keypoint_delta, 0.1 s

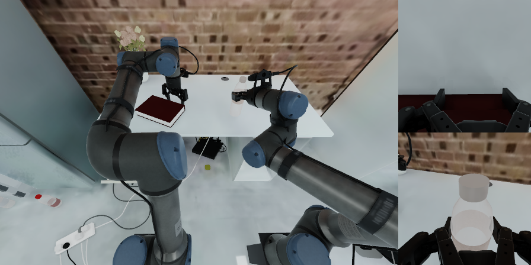R 194 391 589, -27 42 86, 95 -1 31, 59. L -131 512 658, -2 100 -5, 90 0 -43, 87. Camera 529, 0 76 65, 100 0 0

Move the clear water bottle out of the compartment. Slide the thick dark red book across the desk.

R500500500538500512461501488 L506498469488500491509499511
